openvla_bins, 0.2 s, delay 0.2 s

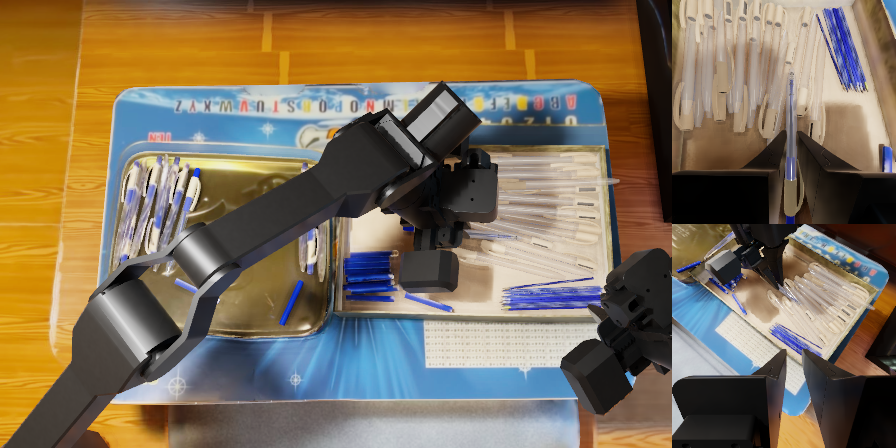R 264 82 790, -33 -17 93, 79 -59 18, 14. L 146 6 934, 55 33 77, -12 94 -31, 6. Camera 913, 0 -31 -95

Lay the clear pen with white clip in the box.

128 128 128 128 128 128 40 128 129 129 128 129 129 0
